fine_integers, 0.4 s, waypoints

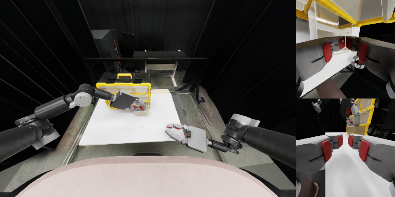R 323 -145 56, 36 93 -4, 93 -36 0, 24. L 478 23 105, 19 -71 -68, 5 -69 73, 9. Base. Camera 78 -1 681, 66 -1 -75, -1 -100 0
32263,-14525,5631,-15134,-10332,-14513,2430,47814,2278,10455,23234,1493,1952,890,0,0,0

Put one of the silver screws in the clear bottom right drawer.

32256,-14544,5632,-15156,-10336,-14514,2433,47901,2076,9582,24733,1060,2450,897,-12,21,-3
